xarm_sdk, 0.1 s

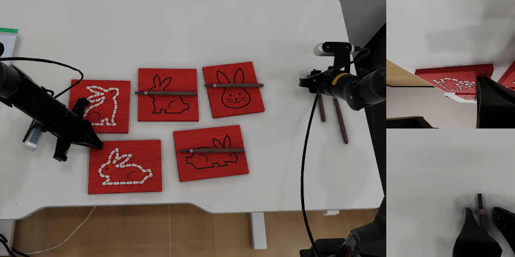R 468 -420 13, 57 1 -82, 1 -100 -1, 34. L 289 126 26, -24 -59 -77, 96 -26 -9, 0. Camera 0 -5 851, 37 -10 -92, -4 -100 9
right.set_servo_cartesian([468.3, -420.0, 12.7, -179.2, -35.1, -0.2])
right.set_gripper_position(292)
left.set_servo_cartesian([289.0, 126.0, 26.0, -173.0, 39.2, 79.1])
left.set_gripper_position(0)

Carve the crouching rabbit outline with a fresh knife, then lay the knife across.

right.set_servo_cartesian([472.0, -418.3, 13.9, -179.8, -35.7, 0.6])
right.set_gripper_position(300)
left.set_servo_cartesian([288.8, 128.0, 19.0, -173.1, 38.5, 79.2])
